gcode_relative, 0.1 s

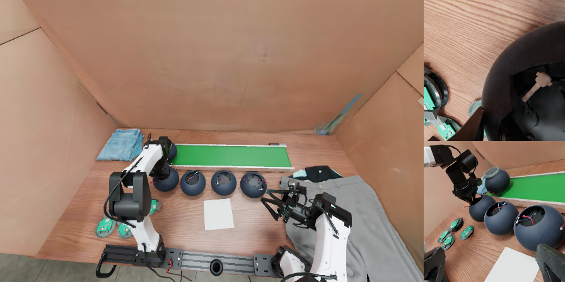R 193 -175 260, 53 83 -16, 66 -52 -53, 75. L 327 333 109, -7 40 -91, 23 -88 -40, 15. Camera -46 13 850, 64 5 -76, 6 -100 -1

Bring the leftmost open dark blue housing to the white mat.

T1 G91 G1 X0.0 Y0.0 Z0.0 A0.0 B0.0 C0.0 S74.2
T2 G91 G1 X-0.6 Y-0.1 Z12.6 A0.0 B-0.2 C0.0 S0.0
